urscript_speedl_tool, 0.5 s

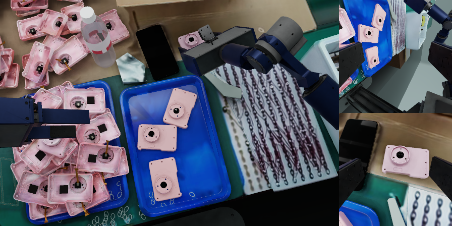R 69 803 431, -30 79 54, 88 0 48, 86. L -188 638 169, 85 50 14, 49 -87 8, 86. Camera 868, -1 96 29, 100 1 0

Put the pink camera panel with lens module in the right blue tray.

speedl(in_tool([-0.005, 0.006, 0.007, -0.01, -0.02, 0.00]), a=5) # right
rq_move(13) # right
speedl(in_tool([0.000, 0.000, 0.000, 0.00, 0.00, 0.00]), a=5) # left
rq_move(0) # left
